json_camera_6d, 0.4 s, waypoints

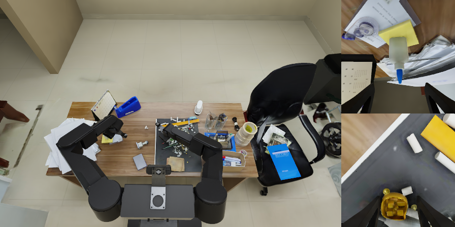R -37 174 1371, -15 41 90, 68 -62 40, 50. L -421 120 1267, -56 27 78, -34 79 -52, 68. Camera 1263, 0 -54 -84
{"right": {"position": [-0.037, 0.174, 1.371], "rotation": [-0.720, -0.671, 0.178, 0.677, -0.621, 0.396], "gripper": 0.050}, "left": {"position": [-0.421, 0.120, 1.267], "rotation": [0.757, 0.553, 0.349, -0.337, 0.787, -0.517], "gripper": 0.068}}

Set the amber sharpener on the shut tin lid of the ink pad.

{"right": {"position": [-0.038, 0.182, 1.373], "rotation": [-0.725, -0.665, 0.181, 0.671, -0.621, 0.405], "gripper": 0.029}, "left": {"position": [-0.421, 0.120, 1.268], "rotation": [0.757, 0.553, 0.349, -0.337, 0.787, -0.517], "gripper": 0.069}}
